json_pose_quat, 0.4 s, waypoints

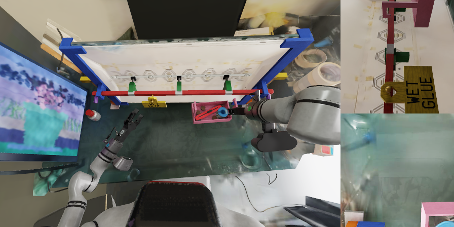R 354 -221 214, 36 3 -93, -8 100 0, 6. L 354 178 175, 85 -53 0, 0 0 -100, 65. Camera 146 -4 750, 35 6 -94, 2 -100 -6
{"right": {"position": [0.354, -0.221, 0.214], "rotation": [0.185, -0.041, 0.982, 0.009], "gripper": 0.006}, "left": {"position": [0.354, 0.178, 0.175], "rotation": [0.343, -0.344, 0.617, -0.620], "gripper": 0.065}}

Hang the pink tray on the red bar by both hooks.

{"right": {"position": [0.360, -0.177, 0.236], "rotation": [0.185, -0.004, 0.983, -0.002], "gripper": 0.000}, "left": {"gripper": 0.066}}
